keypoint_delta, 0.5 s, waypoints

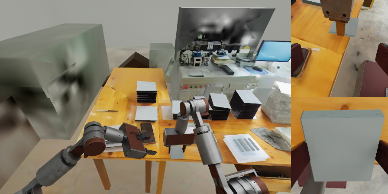R 168 675 450, 1 100 0, 100 -1 7, 73. L 24 584 418, 73 64 23, 30 0 -95, 83. Base. Camera 710, 0 58 82, 100 0 0

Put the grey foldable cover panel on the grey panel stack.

R518450521539500507458501497 L500500500502500496499500504 B500500500
